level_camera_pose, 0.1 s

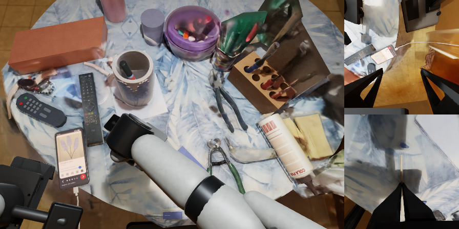R -37 626 119, 1 100 1, 57 -1 82, 3. L -219 445 -8, 0 100 -1, -23 -1 -97, 89. Camera 638, 5 94 35, 100 -5 0
R491657280501600501557499582003 L445611248500600499477499403089

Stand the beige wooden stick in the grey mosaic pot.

R491657280501600501557499582000
